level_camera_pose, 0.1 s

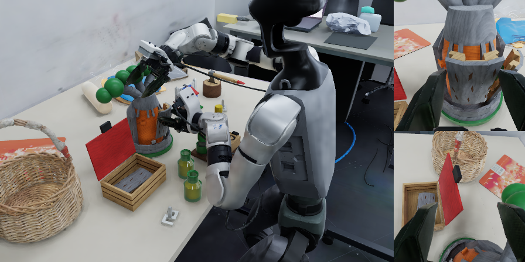R -149 375 763, -66 51 -56, -71 -18 68, 57. L -82 472 806, -80 17 58, 59 0 81, 49. Camera 609, 0 55 84, 100 -1 0
R463594441434551444429482568057 L480618451420517558559500581049

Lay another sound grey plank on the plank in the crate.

R475591447445564447422484561058 L481618449432520571573510568007
